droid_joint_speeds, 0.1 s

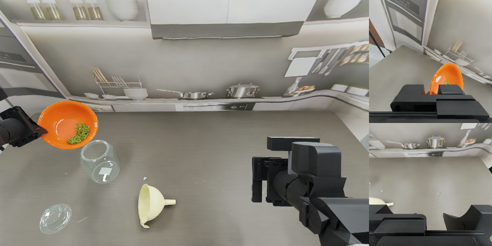R joints -1 73 71 -41 1 0, 338 -230 222, 73 -2 -68, -3 -100 0, 74. L joints 28 118 113 -27 19 -11, 530 429 235, 86 9 -50, 28 -90 34, 5. Camera 94 -16 694, 72 0 -69, -1 -100 0

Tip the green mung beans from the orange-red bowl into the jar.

[0.00, 0.00, 0.00, 0.00, 0.00, 0.00, 0.00, -0.04, -0.14, -0.22, 0.14, -0.09, 0.06, 1.00]
